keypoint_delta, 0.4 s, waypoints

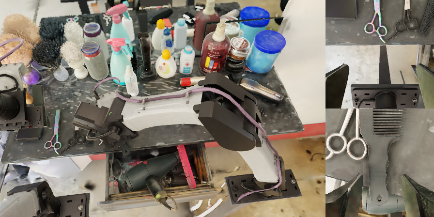R -138 678 312, -19 87 46, 90 -4 43, 50. L -353 527 282, -6 88 46, 99 0 12, 86. Camera 709, 0 85 53, 100 0 0

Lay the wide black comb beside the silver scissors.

R500516503492497499491500501 L500500500
